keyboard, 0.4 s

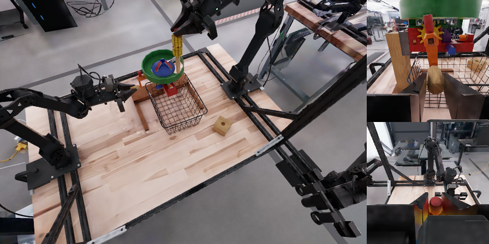R -20 307 485, -83 38 -41, -45 -1 90, 15. L -217 594 511, 90 9 42, 42 2 -91, 19. Camera 774, 1 87 50, 100 -1 0

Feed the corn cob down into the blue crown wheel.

R> a45 r26 w48 e11 x15 L> x19
